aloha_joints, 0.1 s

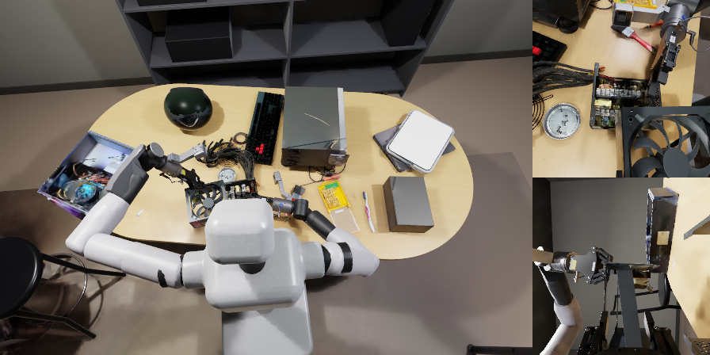R joints 4 35 -39 -96 114 38 19, 338 57 168, 23 97 11, -3 12 -99, 43. L joints -83 69 86 -100 -37 37 -72, 387 205 208, -4 -50 -87, -98 -17 14, 9. Camera -177 -42 1332, 46 -1 -89, -7 -100 -2
[-1.444, 1.209, 1.496, -1.754, -0.642, 0.645, -1.256, 0.13, 0.068, 0.604, -0.676, -1.675, 1.981, 0.671, 0.336, 0.61]

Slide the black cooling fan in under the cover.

[-1.447, 1.220, 1.501, -1.777, -0.667, 0.680, -1.217, 0.00, 0.058, 0.639, -0.658, -1.680, 1.992, 0.681, 0.349, 0.62]
